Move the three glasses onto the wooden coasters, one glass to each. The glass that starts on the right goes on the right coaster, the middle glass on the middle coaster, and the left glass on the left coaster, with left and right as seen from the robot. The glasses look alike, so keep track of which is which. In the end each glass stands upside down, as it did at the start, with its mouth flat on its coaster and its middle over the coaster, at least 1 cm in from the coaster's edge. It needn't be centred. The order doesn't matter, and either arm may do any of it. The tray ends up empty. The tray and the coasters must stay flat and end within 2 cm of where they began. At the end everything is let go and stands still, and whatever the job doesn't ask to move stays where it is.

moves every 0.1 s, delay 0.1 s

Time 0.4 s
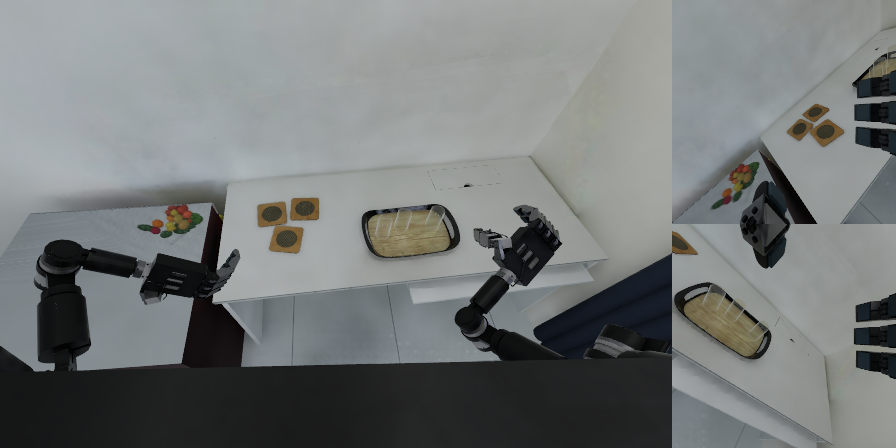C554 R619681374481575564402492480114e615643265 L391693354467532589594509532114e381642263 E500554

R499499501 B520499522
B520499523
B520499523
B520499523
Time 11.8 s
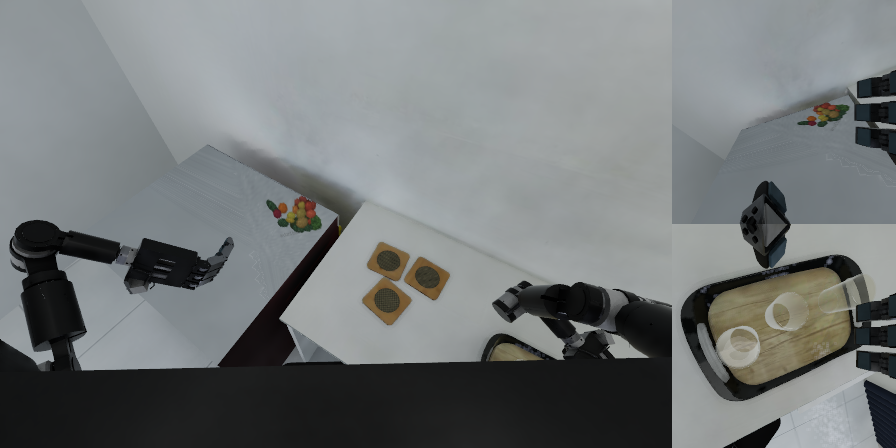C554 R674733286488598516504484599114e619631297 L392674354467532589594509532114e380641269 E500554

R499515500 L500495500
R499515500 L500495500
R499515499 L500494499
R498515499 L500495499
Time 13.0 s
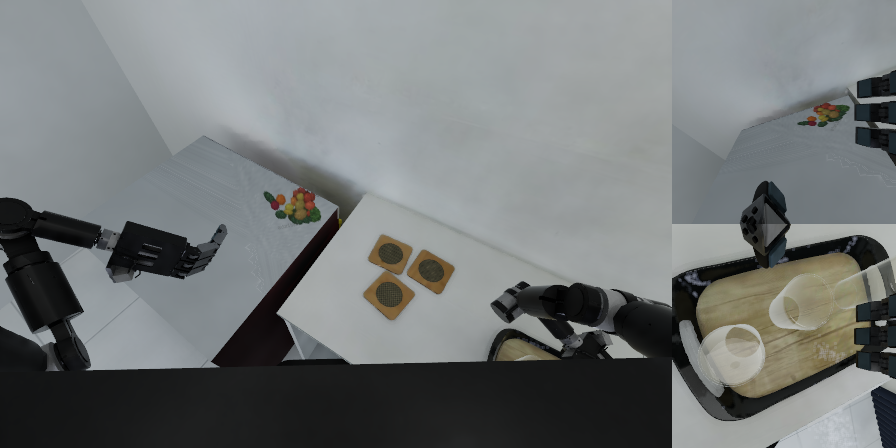C554 R673734286488598516504484599114e618630297 L392659354467532589594509532114e379639276 E500554

R500506500 L500497500
R500506499 L500497500
R500507499 L500496499
R500507500 L500497500
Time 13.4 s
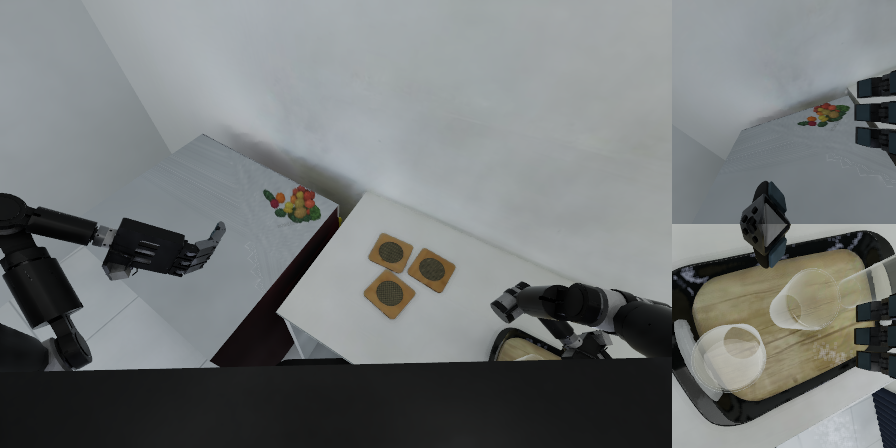C554 R673734286488598516504484599114e618631297 L392656354467532589594509532114e379639278 E500554

R499506500 L500498500
R499505500 L499498500
R500506501
R500505500 L500498500
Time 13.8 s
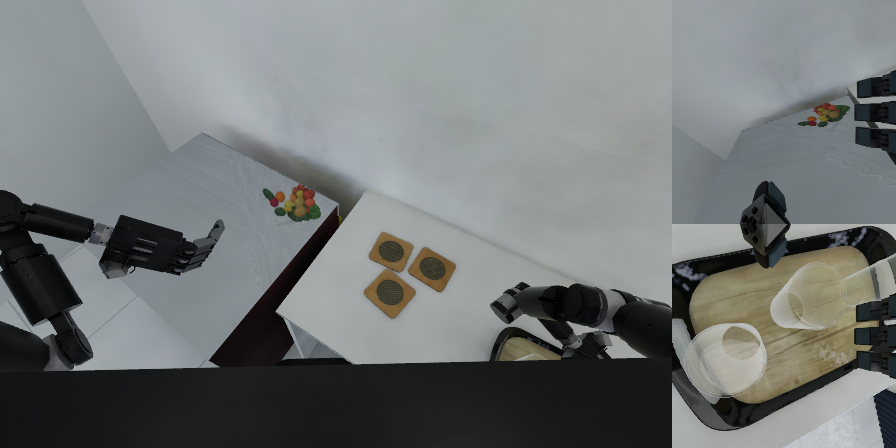C554 R673734286488598516504484599114e618631297 L391654354467532589594509532114e379638279 E500554

R500505500
R500504500 L500498500
R500504500
R500503500
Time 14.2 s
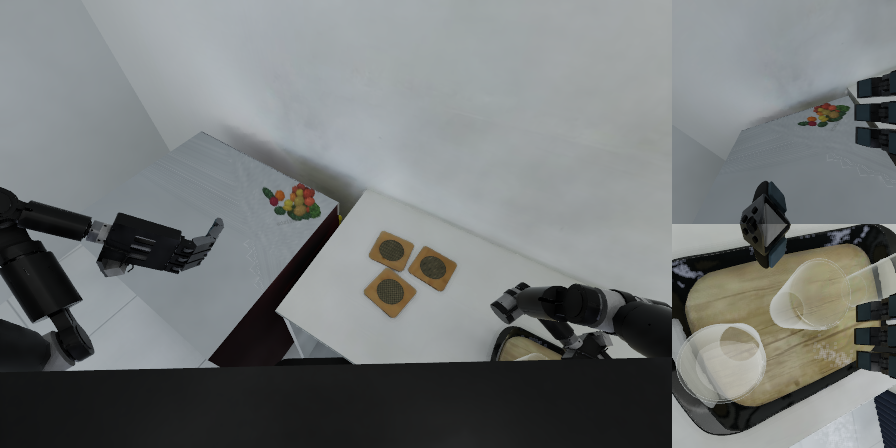C554 R673734285488598516504484599114e618631297 L392653354467532589594509532114e379638280 E500554

R499503500
R499504500
R500503500
R500503500
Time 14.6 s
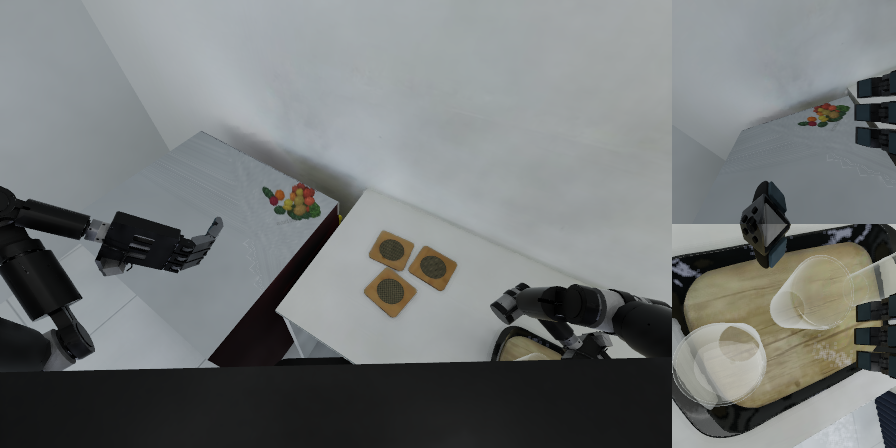C554 R673734285488598516504484599114e617631297 L392652354467532589594509532114e379638281 E500554

R500503500
R500503500
R500503500
R500504500
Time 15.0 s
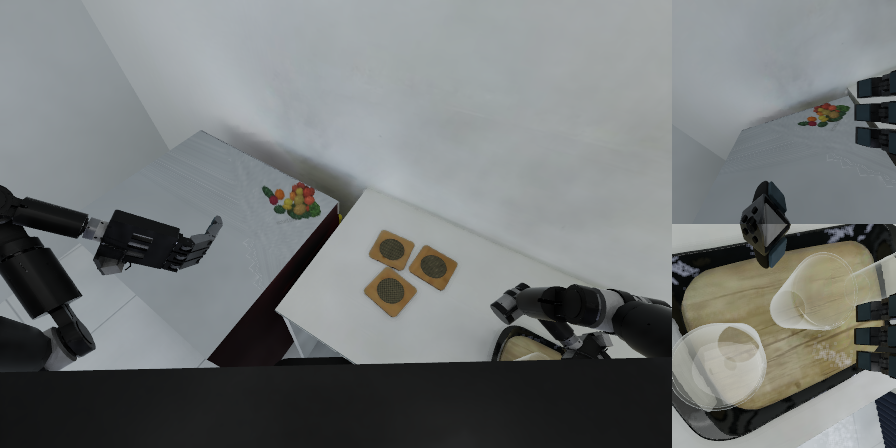C554 R673734285488598516504484599114e617631297 L392650354467532589594509532114e379637282 E500554

R500503500
R499503500
R499502500
hold
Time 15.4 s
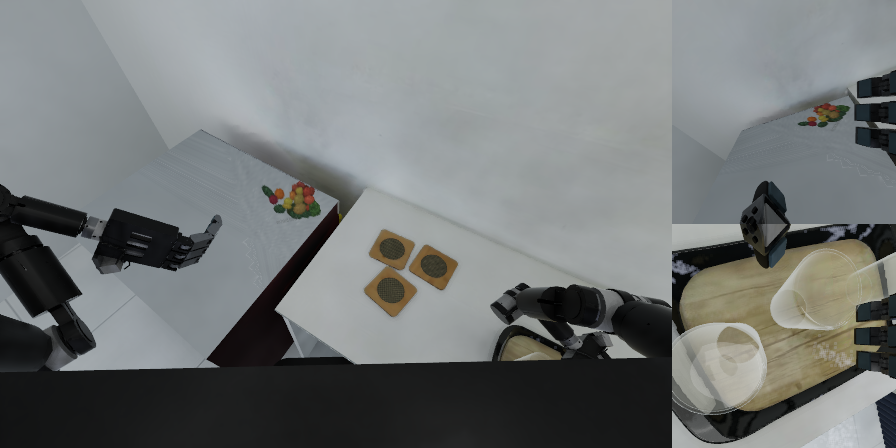C554 R673734285488598516504484599114e617631297 L392650354467532589594509532114e379637283 E500554

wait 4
R503500495500500500471
R505500490500500500471
R503501493500500500460
R502499497500500500460
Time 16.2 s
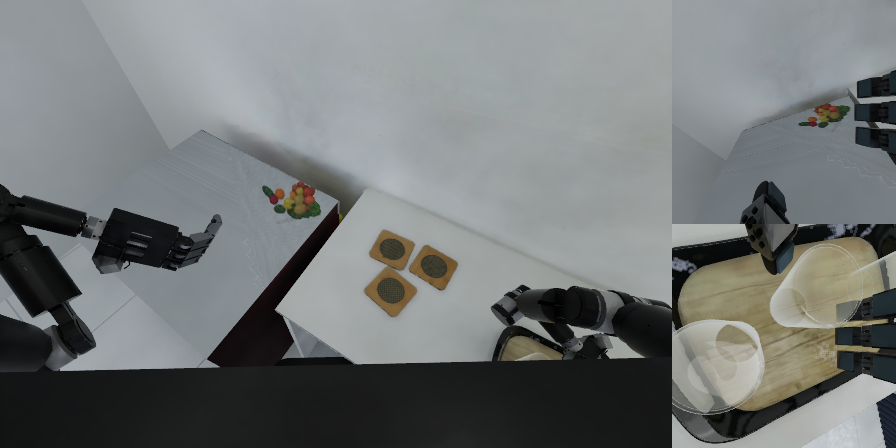C554 R674735283488598516504484599044e617632296 L391650354467531589594509532114e379637283 E500554

R501500500500500500496
R500500500500500500492
hold
hold
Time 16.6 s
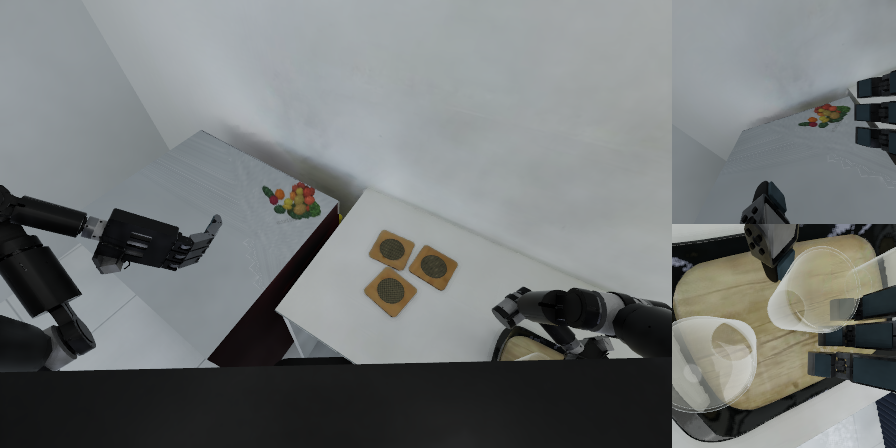C554 R673736283487598516503484599038e617632295 L391650354467532589594509532114e379637283 E500554

hold
R500496500
R500493500
R500489500
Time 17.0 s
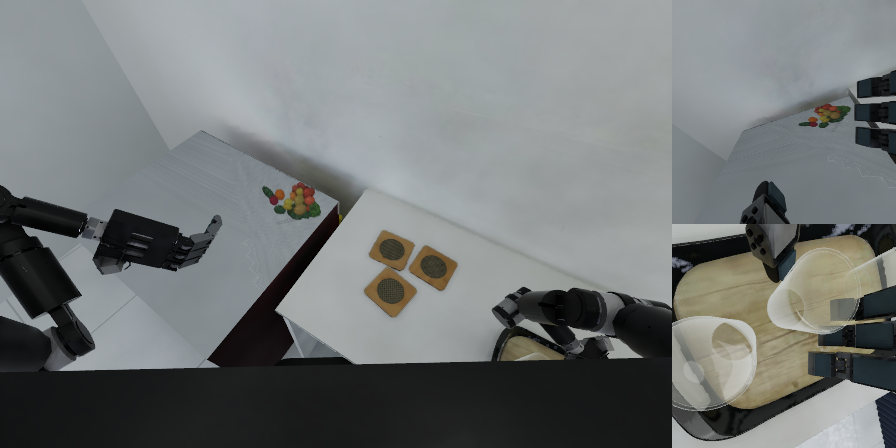C554 R673736283487598516504484599037e617631295 L391651354467531589594509532114e379637281 E500554

R500486500
R500485500
R500486500
R500485500 L500503500
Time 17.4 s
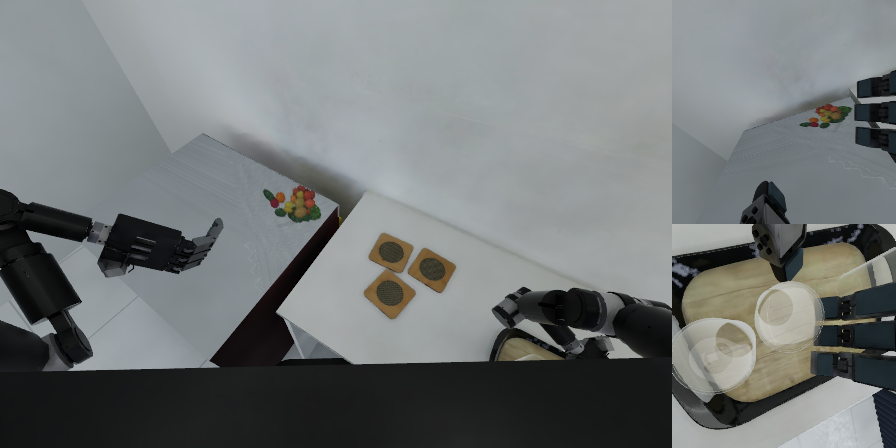C554 R673736283488598516504484599036e617632295 L391655354467531589594509532114e379638279 E500554

R500485500 L500504500
R500485500 L500505499
R500485500 L500505499
R500485500 L499505500
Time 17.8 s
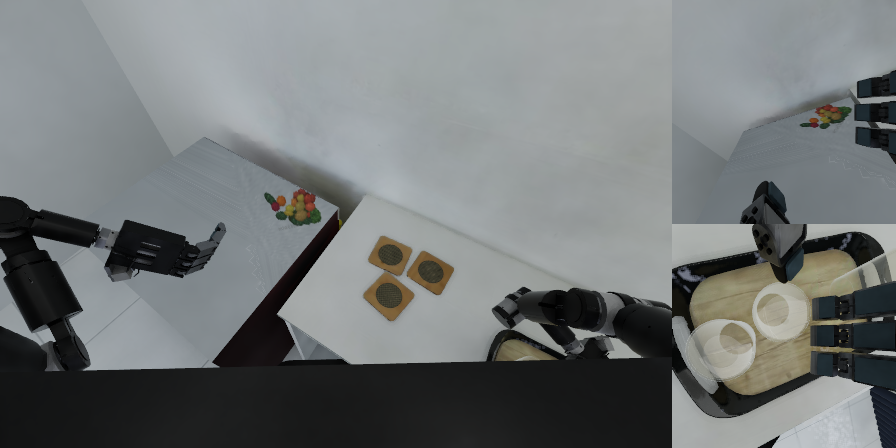C554 R674736283488598516503484599036e617632295 L391661354467531589594509532114e379640275 E500554

R500485500 L499506500
R500485500 L500506499
R500485500 L500506499
R500485500 L500506500
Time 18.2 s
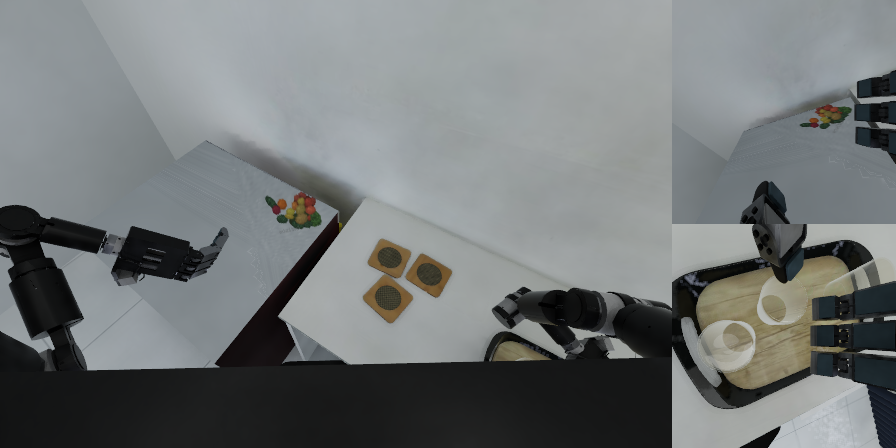C554 R674736283488598516503484599036e617632295 L391666355467531589594509532114e379640272 E500554

R500485500 L500506500
R500484500 L500506499
R500485500 L499506499
R500488500 L499506500
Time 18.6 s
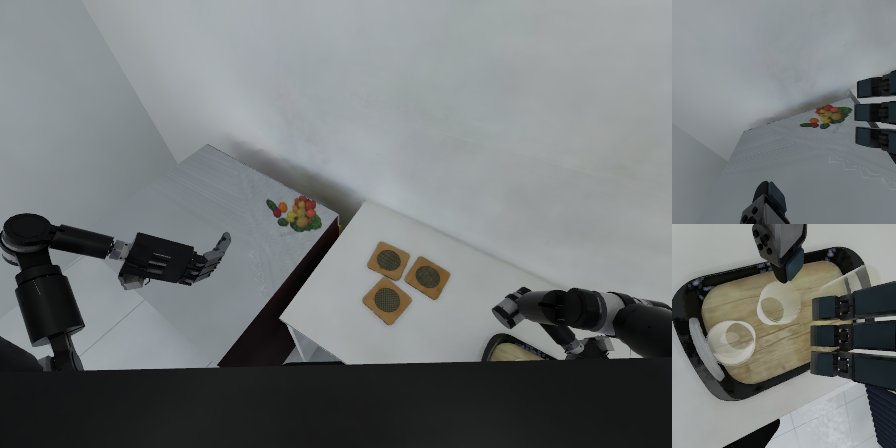C554 R674736283488598516503484599036e617632295 L391672355467531589594509532114e379642269 E500554

R500490500 L500506500
R500494500 L500506499
R500498500 L500505500
L500505500
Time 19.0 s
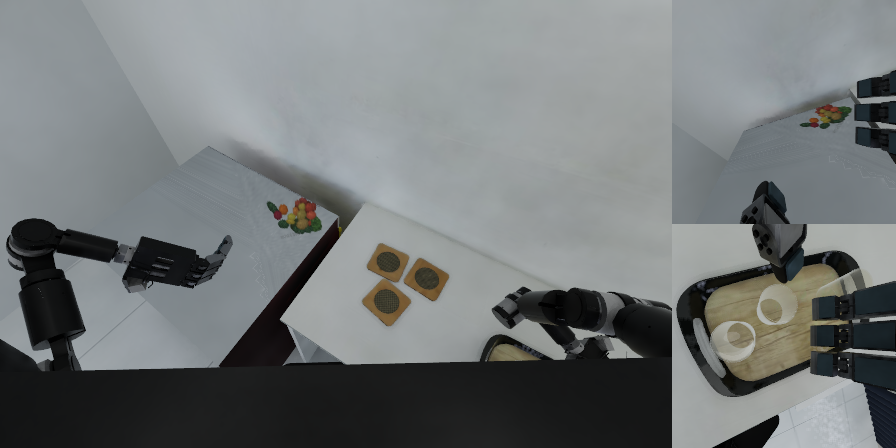C554 R674736283488598516503484599036e617632295 L391675355467531589594509532114e380641268 E500554

L500504500
L500503500
hold
hold
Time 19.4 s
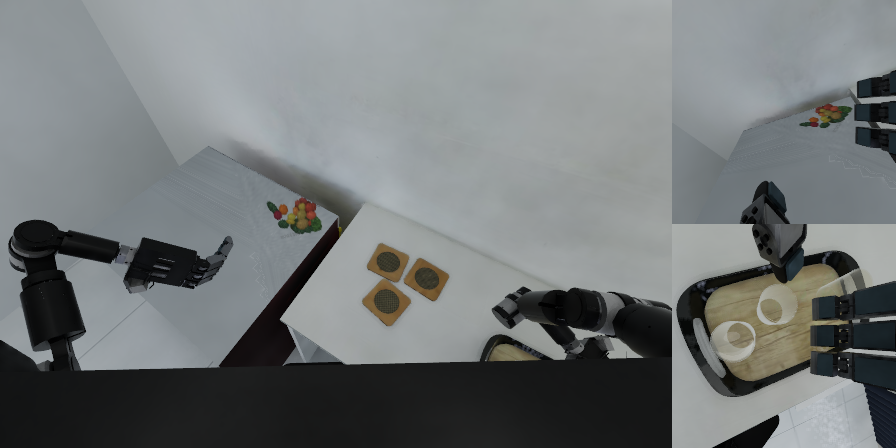C554 R674736283488598516503484599036e617632295 L391676355467531589594509532114e380641268 E500554

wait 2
R503500505500497500500e498501499
R509502522501488499500e493504495
R512504545502475499500e486507490
R505505569503463499500e480510485
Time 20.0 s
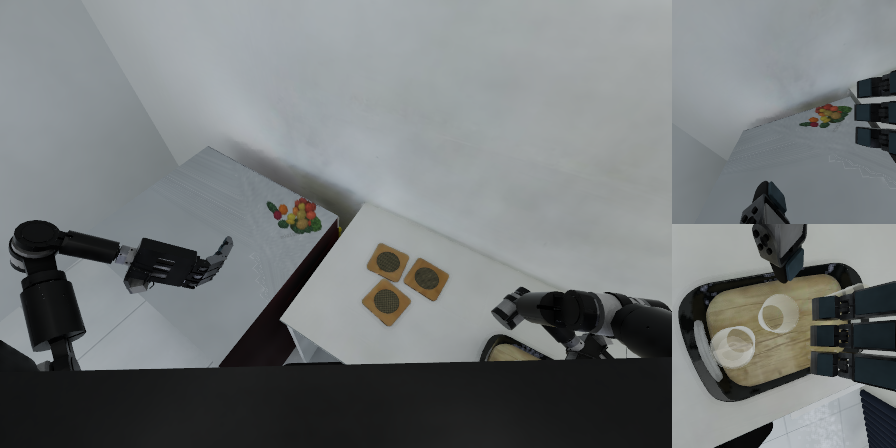C554 R677736293485598515485482597036e614634293 L391676355467531589594509532114e380641268 E500554

R488505590503454499500e475511480
R461505604501446500500e471510481
R425505610499440501500e470510477
R387502606499437501500e470509473
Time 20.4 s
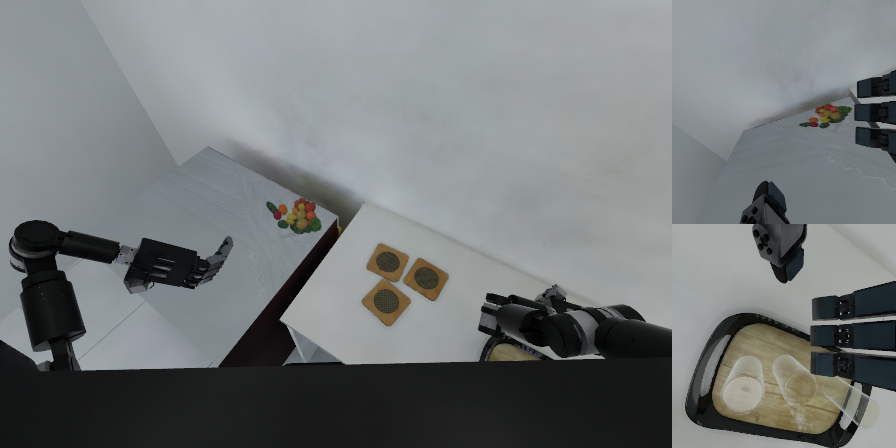C554 R661738335478598502421481558036e605638284 L391676355467531589594509532114e380641267 E500554

R355499587498437501500e471507471
R407498543499464501500e483503483
R400495526500465500500e484502482
R359490522500452498500e480502476
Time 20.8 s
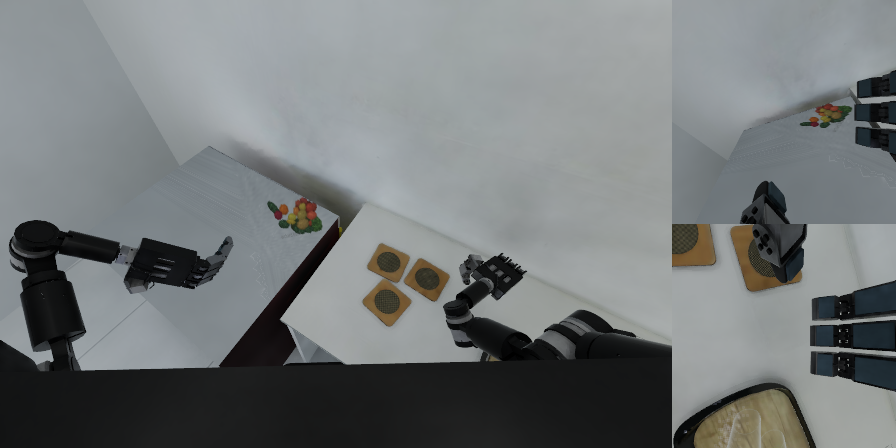C554 R615738358483597484402482496036e595640274 L391676355467531589594509532114e380641268 E500554

R398493510500468500500e485501484
R410490498500473499500e489500487
R391485490501466497500e488500483
R393483484502468499500e488500483
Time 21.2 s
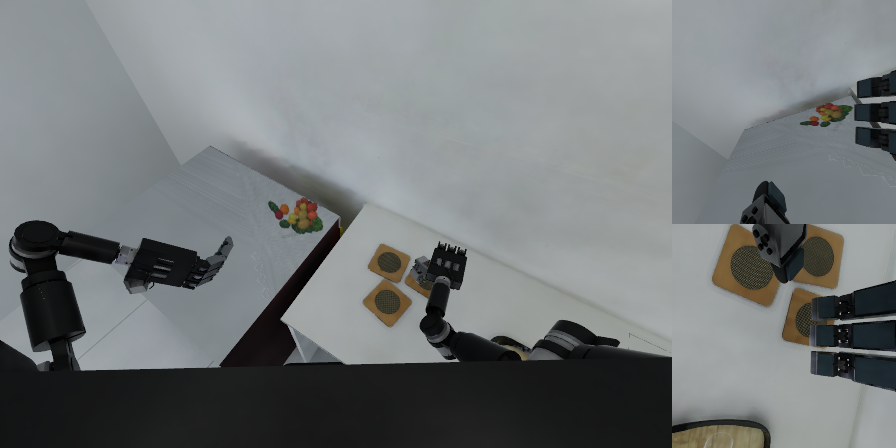C554 R564733359493597479418482446036e590641268 L391676354467531589594509532114e380641267 E500554

R438489486501482500500e493499490
R478496494500494500500e497500497
R496499499
hold
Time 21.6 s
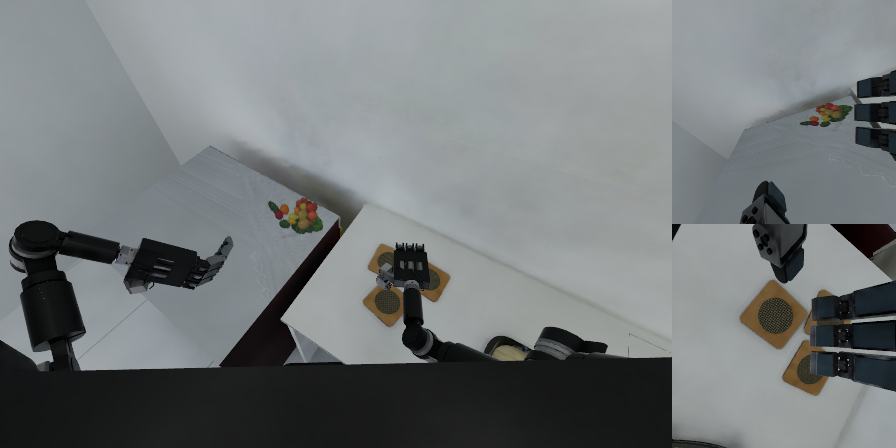C554 R549730356497598479427483434036e588641264 L391676354467531589594509532114e380641268 E500554

hold
hold
R509500503501503500500e501500501
R533500509501511501500e503500503
R566500514501523502500e507500505
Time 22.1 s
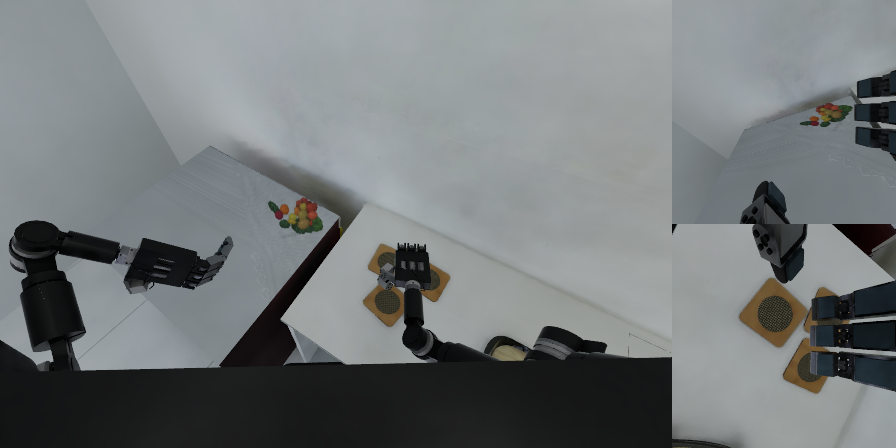C554 R554730358495598480423483438036e589641265 L391676354467531589594509532114e380641268 E500554

R599501514502534503500e511500509
R624501505502543503500e514500511
R642500488502550502500e517500513
R648498465502555502500e519499514
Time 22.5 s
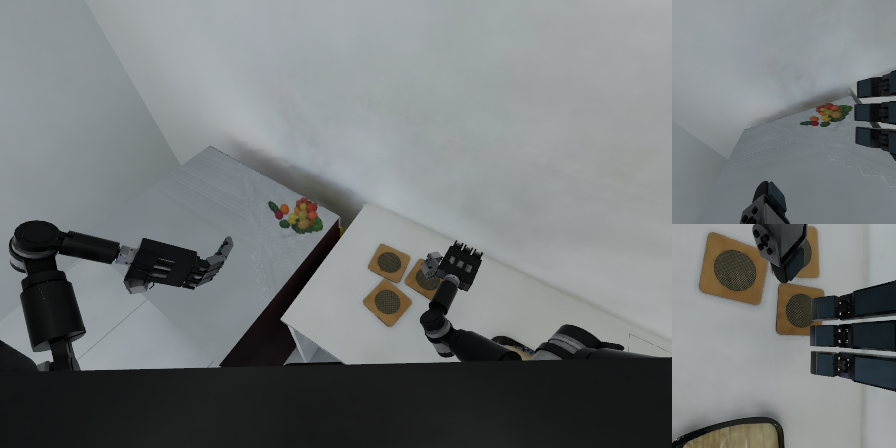C554 R604731360482598490402481493036e594641269 L391676354467531589594509532114e380641268 E500554

R644498440502558501500e521498515
R628498418501560500500e523497517
R602496404499559500500e523496518
R572496399498556501500e523495515
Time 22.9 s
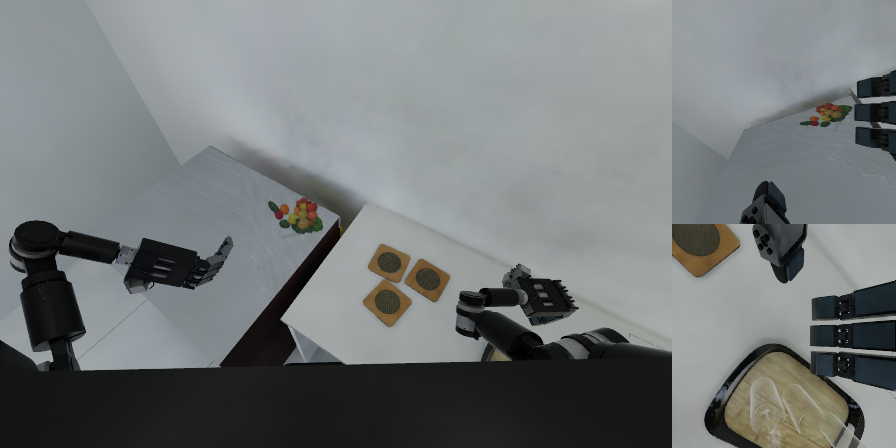C554 R659729329481598509432480570036e603640276 L391676354467531589594509532114e380641267 E500554

R544496405497551501500e522495514
R521496417496545502500e520495513
R505495435497536503500e517495509
R496496455498526503500e512497505
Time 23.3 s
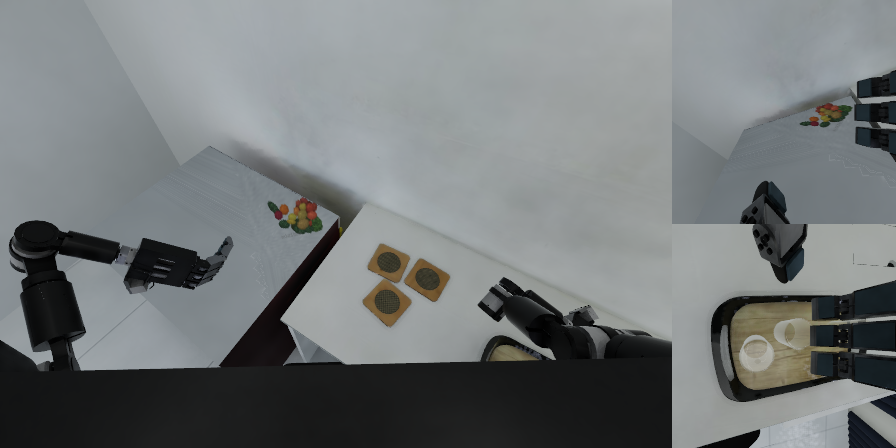C554 R671727294487598515490483598036e610638281 L391676354467531589594509532114e380641267 E500554

R496498475499516502500e507497504
R498499491500506501500e503498503
hold
hold
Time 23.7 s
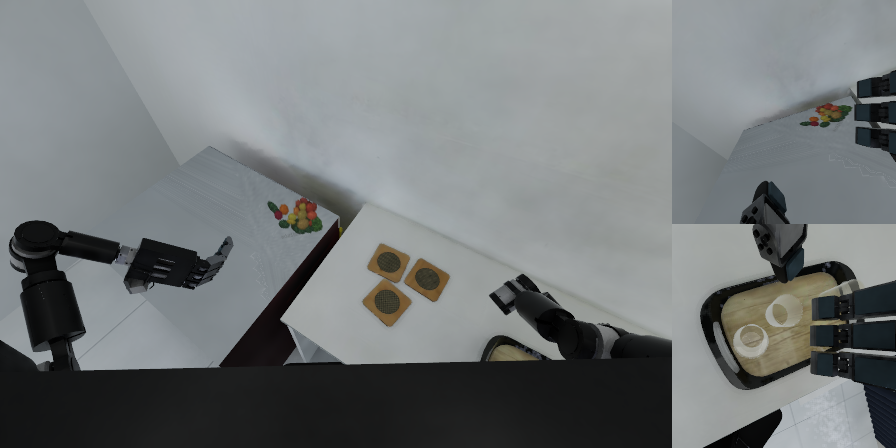C554 R671727288489598516504484599036e613638282 L391676354467531589594509532114e380641268 E500554

hold
hold
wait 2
R500506500500500500540
R500512500500500500540
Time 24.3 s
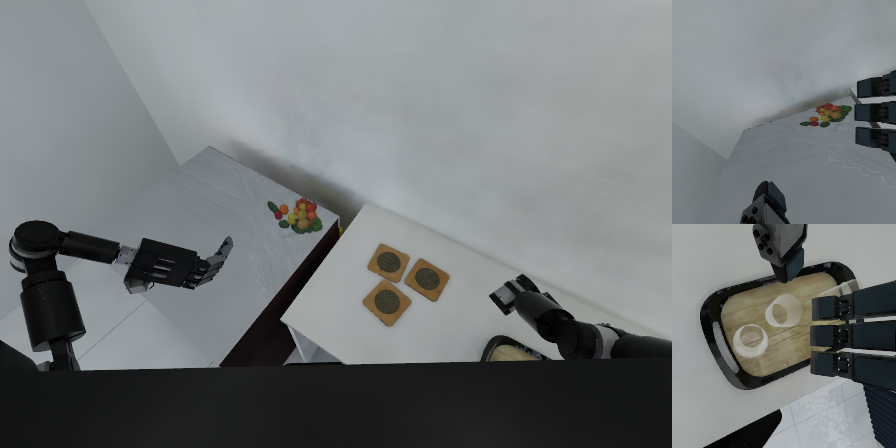C554 R670728288489598516504484599063e613637285 L391676354467531589594509532114e380641267 E500554

R499514501500500501540
R500513501500500500539
R501512501500500500521
R500512502
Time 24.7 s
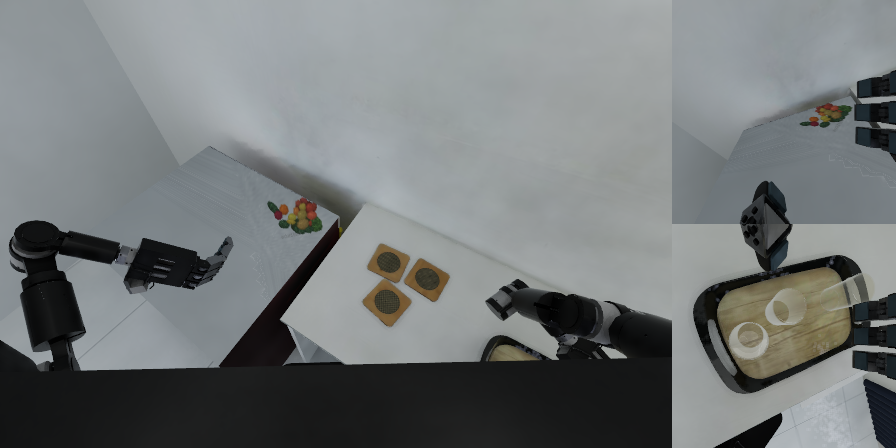C554 R669733287488598516504484599114e615634293 L391676354467531589594509532114e380642268 E500554

R501515501
R501515500
R501515499
R500515500 L500497500
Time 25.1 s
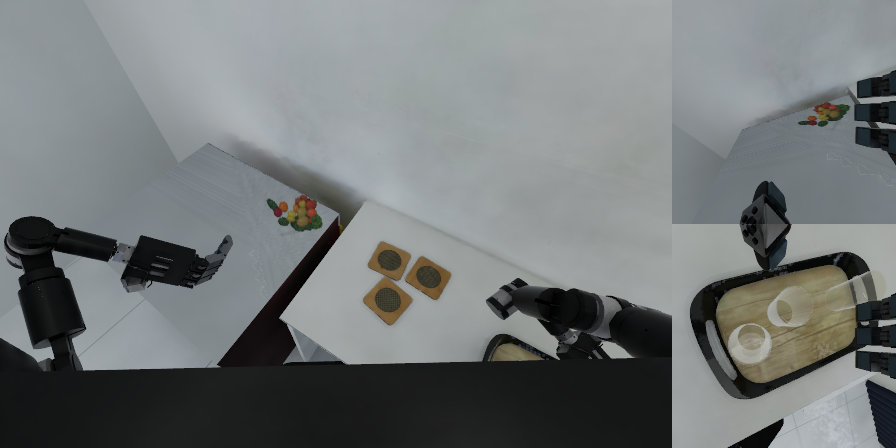C554 R670733288488598516504484599114e616632295 L392672354467532589594509532114e380641269 E500554

R500515500 L500496500
R501515499 L500495500
R501515499 L500495500
R500515500 L500495499
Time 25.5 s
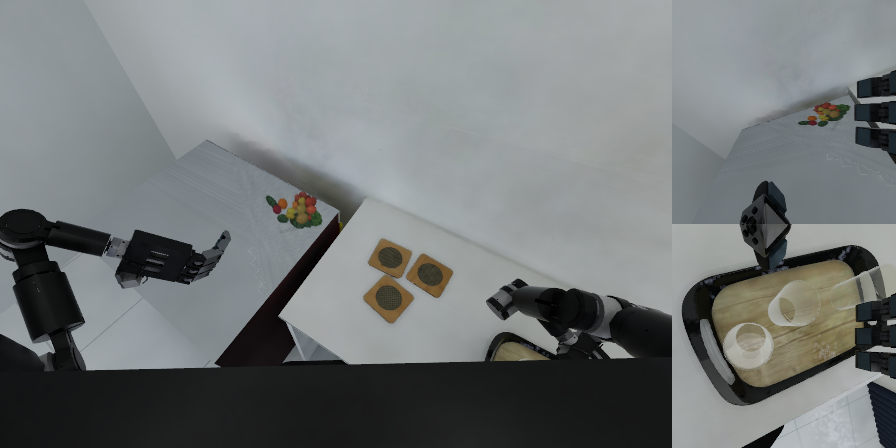C554 R670733287488598516504484599114e616632295 L392667354467532589594509532114e380641272 E500554

R500515500 L499495499
R501515499 L499495500
R501515499 L500495500
R500513500 L500495500
